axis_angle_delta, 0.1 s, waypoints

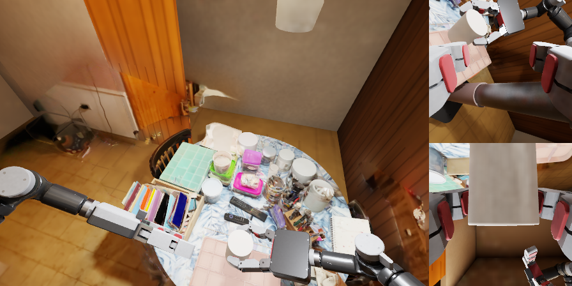R 346 -82 262, 31 83 -46, -92 38 6, 85. L 284 85 455, -17 -85 -50, -53 -35 78, 106. Base. Camera 77 -4 1089, 70 -1 -71, -1 -100 -1

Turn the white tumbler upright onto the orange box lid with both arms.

right position: -0.1 0.8 2.3; rotation: 0.34 0.86 -0.39 8.9; gripper: 8.2
left rotation: 0.02 0.22 0.98 0.3; gripper: 10.6
base: 0.0 0.0 -0.1
